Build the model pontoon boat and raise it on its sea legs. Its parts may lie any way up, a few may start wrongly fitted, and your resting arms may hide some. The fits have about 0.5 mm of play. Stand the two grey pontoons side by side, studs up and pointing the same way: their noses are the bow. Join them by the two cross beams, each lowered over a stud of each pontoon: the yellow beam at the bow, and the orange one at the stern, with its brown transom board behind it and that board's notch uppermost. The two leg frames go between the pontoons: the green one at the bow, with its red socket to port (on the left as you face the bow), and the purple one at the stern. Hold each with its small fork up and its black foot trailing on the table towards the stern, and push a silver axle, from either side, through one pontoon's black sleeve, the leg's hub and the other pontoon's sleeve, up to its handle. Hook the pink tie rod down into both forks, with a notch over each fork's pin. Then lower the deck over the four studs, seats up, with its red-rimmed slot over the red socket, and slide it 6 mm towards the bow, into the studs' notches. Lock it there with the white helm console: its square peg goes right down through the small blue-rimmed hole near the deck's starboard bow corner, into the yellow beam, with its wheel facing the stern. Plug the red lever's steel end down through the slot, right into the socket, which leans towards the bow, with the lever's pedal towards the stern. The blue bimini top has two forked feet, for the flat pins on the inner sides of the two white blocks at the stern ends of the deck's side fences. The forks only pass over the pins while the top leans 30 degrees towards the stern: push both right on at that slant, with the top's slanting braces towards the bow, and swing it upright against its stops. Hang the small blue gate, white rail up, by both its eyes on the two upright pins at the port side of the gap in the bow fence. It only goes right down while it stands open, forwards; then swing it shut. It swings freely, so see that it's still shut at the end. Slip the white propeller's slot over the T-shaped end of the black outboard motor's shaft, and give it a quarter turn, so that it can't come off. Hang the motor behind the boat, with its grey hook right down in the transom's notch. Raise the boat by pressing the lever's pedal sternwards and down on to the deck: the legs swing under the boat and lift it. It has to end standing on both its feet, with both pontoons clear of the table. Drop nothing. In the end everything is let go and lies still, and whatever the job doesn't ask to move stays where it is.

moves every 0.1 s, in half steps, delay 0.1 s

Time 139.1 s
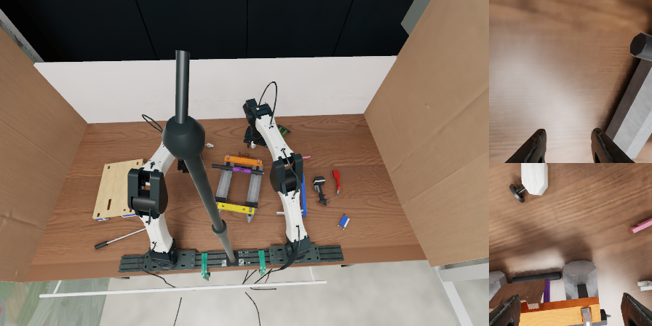C558 R516713407508598519596498472069 L447726377520598500597480513033

R549490554525514489500 L412498456499458514500
R557492559525518485500 L408498458501458514500
R561496561525520483500 L406500453501456516500
R559502557523520483500 L408500456501458516500
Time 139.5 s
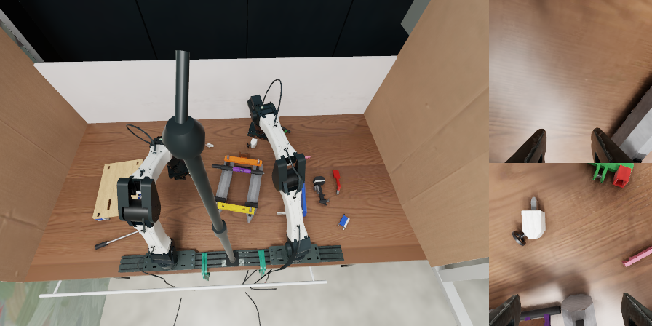C558 R521711416512594532594499466069 L438726369520598502593481531033

R563506561525522483500 L406500453499458516500
R565508563525524483500 L404502449499456518500
R564514551521524485500 L408504452497460518500
R562540547517524485500 L410502452497462518500
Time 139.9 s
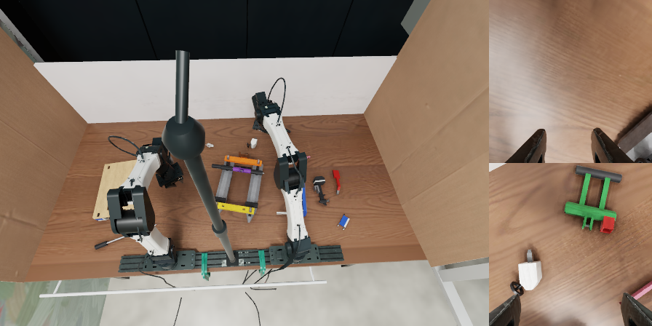C558 R528710428520587545591501458069 L428726362519598504585482549033

R558558545517524485500 L410504450497462518500
R556572541513524485500 L409506446497460518500
R556584533511522486500 L409506444495460518500
R555586531511522486500 L409506444495460518500
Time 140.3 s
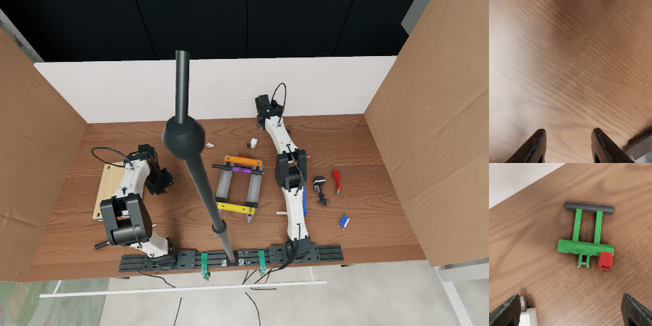C558 R534716437528580554587503450069 L418727355517598506575483564033

R555584527511522488500 L411506442493460518500
R553584529507518488500 L411506438493460518500
R553586529502516490500 L413506436491462518500
R555584531500514492500 L413506432491462518500
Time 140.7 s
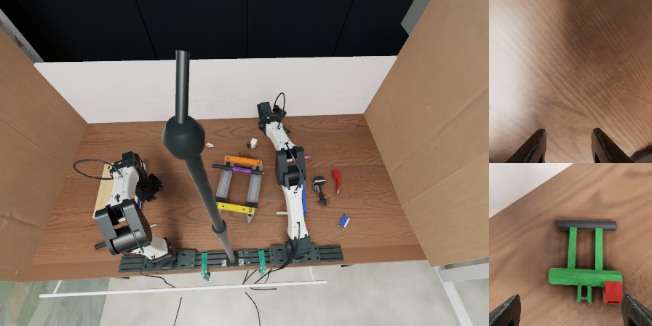C558 R540729444535574557583504444069 L408727348515599508562484577033

R543554522500510494500 L411508430489460515500
R527516515504506494500 L410508424487458515500
R515484513508504496500 L419508430487464515500
R510476510508504496500 L421508426487464515500
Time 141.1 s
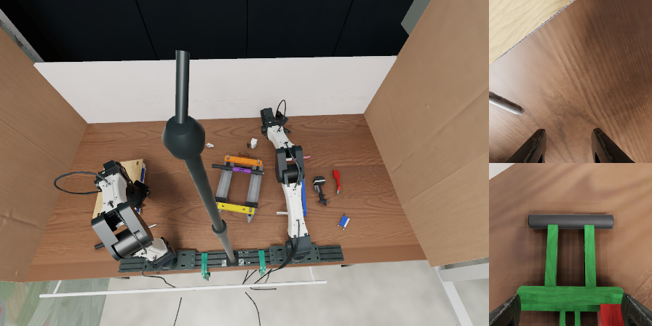C558 R545740446538575553581501441069 L396727341512599510545486588033

R510478508506504496500 L420506422487462515500
R510478508506504496500 L424506424485464513500
R510480508506504496500 L424506422485464513500
R510484504504504496500 L422508422485462513500
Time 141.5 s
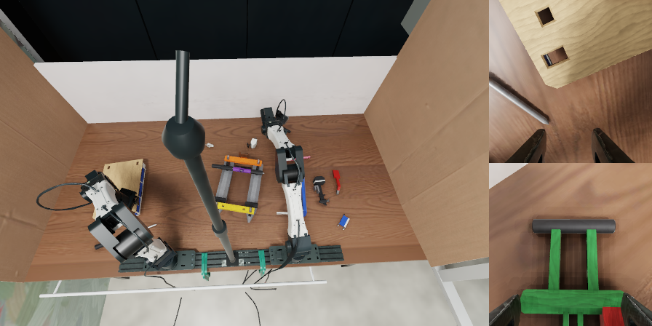C558 R545740446538575554581501441069 L386728334509599511527487595033

R510484504504504496500 L425508426483466513500
R510484504504504496500 L426508424481466511500
R510484504504504496500 L418508424482462509500
R510484504504504496500 L419504428483464511500
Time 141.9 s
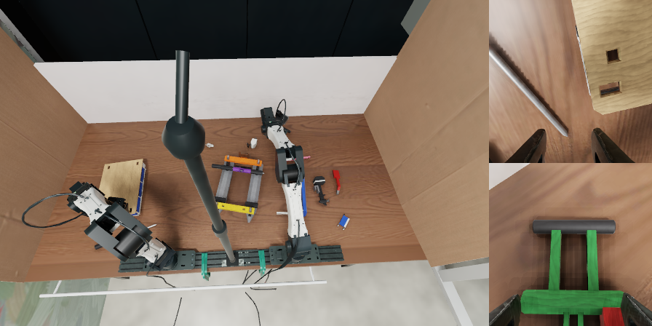C558 R545739446538575554581501441069 L377729325507599510510490599033

R510486504504502496500 L417500428483464511500
R508492502 L416500424483462511500
R506492502 L419502426483462511500
R504494502 L422502422481462511500
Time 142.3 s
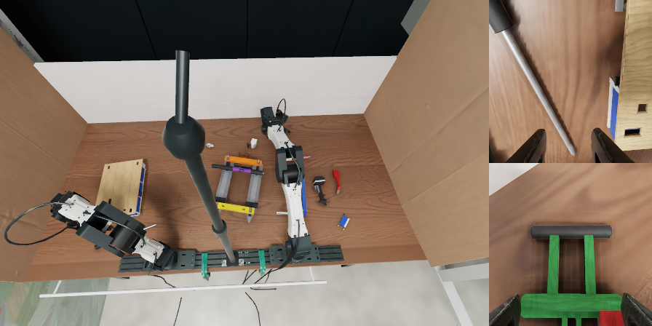C558 R545738447540574555580501440069 L367729317506599509492491599033

R504494502 L422502424481462511500
R504494502 L424502424482462509500
R504494502 L443502439484472509500
R504494502 L454512448484478507500
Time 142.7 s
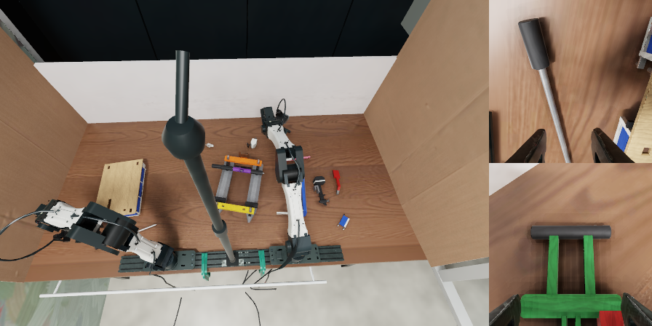C558 R545738447540574555580501440069 L357730310503600508474493596033

R504494502 L462520452484482507500
R504494500 L462526452484484507500
R504496500 L468524450484484507500
R504496498 L476522453482486505500
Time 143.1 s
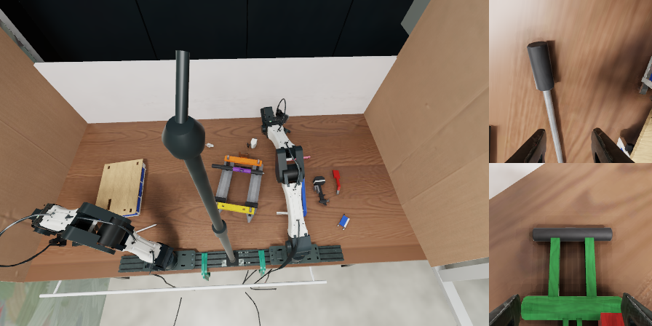C558 R545738447540573555580501440069 L353732309501600508470493595033

R502498498 L482524453482486503500
R502496498 L484526453482486501500
L484526451482486501500
L486526451482488501500
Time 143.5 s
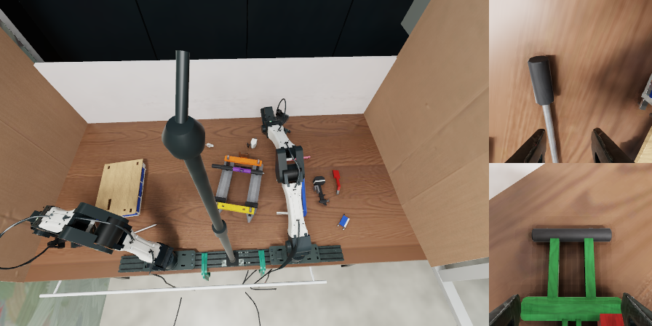C558 R546738447540573555580501440069 L351734308500600508467492594033

L488520453482488501500
L492516456482490501500
L494514456484490501500
L494512458484492501500
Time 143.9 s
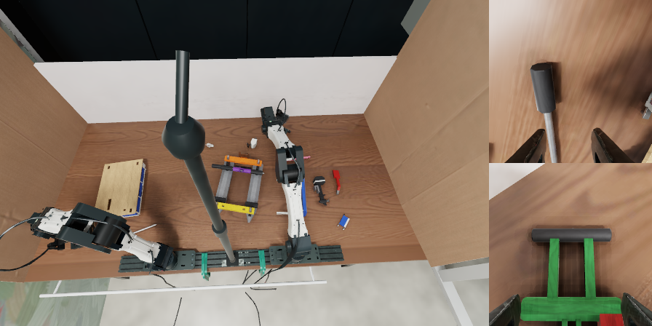C558 R546738447540573555580501440069 L350735307500600508465493593033

L494514458484492501500
L496512460484492501500
L496512460484492501500
R500496500 L496514460484492501500
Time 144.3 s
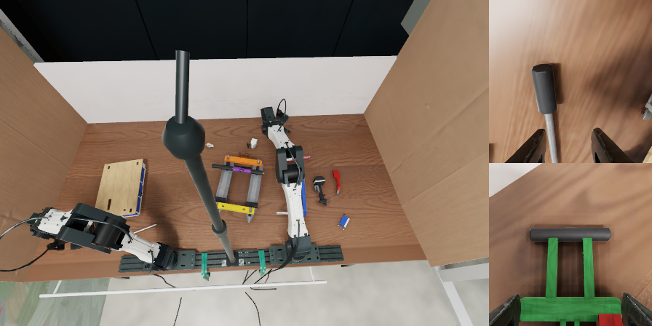C558 R546739447540573555580501440069 L350735307500600508465493593033

R500494500 L496514460484492501500
R500494500 L496514460484492501500
R500492500 L496514460484492501500
R500490502 L498514460484492501500
R498490502 L500512464484494499500
